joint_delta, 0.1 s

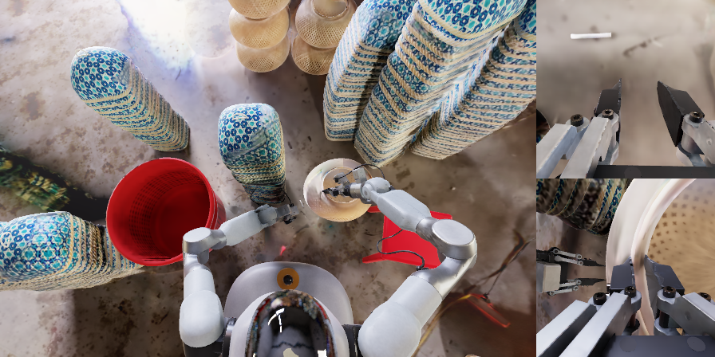R joints 14 44 -87 71 102 -24 -21, 517 -167 218, 17 58 -79, 42 -77 -48, 10. L joints 19 -68 61 -61 -37 21 13, 425 -30 45, 18 -45 -87, -94 -35 -1, 29. Camera 177 12 1507, 29 7 -95, 4 -100 -6

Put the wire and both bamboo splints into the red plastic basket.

R501517499452492491468490 L539492456492463514418501
